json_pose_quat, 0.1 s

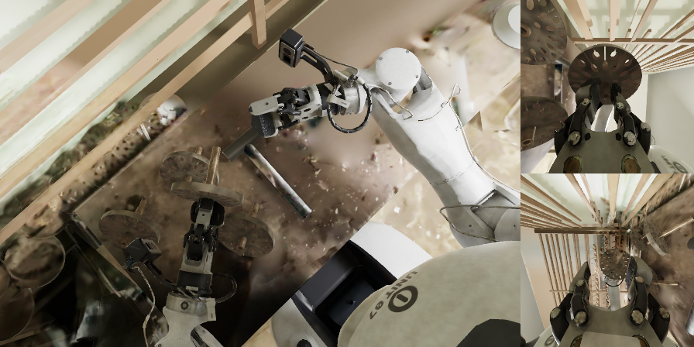R 444 -64 226, 48 88 2, 2 2 -100, 66. L 389 100 199, 63 -78 -3, 3 -1 100, 15. Camera 255 58 849, 17 -10 -98, -68 -73 -5
{"right": {"position": [0.444, -0.064, 0.226], "rotation": [0.692, -0.678, 0.170, -0.181], "gripper": 0.066}, "left": {"position": [0.389, 0.100, 0.199], "rotation": [0.658, 0.674, 0.244, 0.230], "gripper": 0.015}}

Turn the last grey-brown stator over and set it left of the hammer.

{"right": {"position": [0.443, -0.072, 0.218], "rotation": [0.684, -0.684, 0.179, -0.178]}, "left": {"position": [0.381, 0.121, 0.202], "rotation": [0.649, 0.684, 0.244, 0.229], "gripper": 0.000}}
